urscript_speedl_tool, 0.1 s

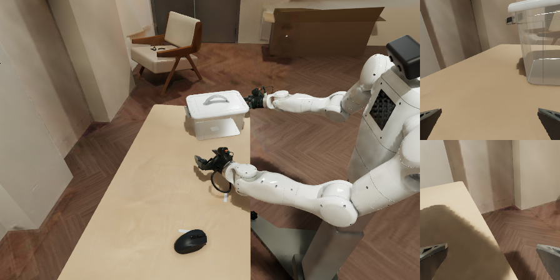R 165 770 1272, -88 28 38, 42 11 90, 85. L -18 757 813, -59 22 78, 81 16 57, 85. Camera 835, 0 64 77, 100 0 0

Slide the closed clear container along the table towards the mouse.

speedl(in_tool([0.024, -0.023, 0.138, 0.08, -0.05, -0.06]), a=5) # right
rq_move(0) # right
speedl(in_tool([0.002, 0.010, 0.013, -0.08, 0.02, 0.02]), a=5) # left
rq_move(0) # left
